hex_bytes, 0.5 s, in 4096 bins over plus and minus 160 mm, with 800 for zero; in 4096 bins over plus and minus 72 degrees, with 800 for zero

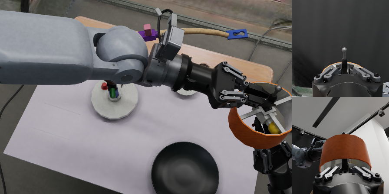R 241 610 206, -40 -60 69, 85 5 53, 15. L 237 536 219, 95 19 -23, -21 -14 -97, 15. Camera 983, 0 92 39, 100 0 0

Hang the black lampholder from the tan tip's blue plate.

7FB7FE7F57FB8037FFB337FF804803800800800FFF
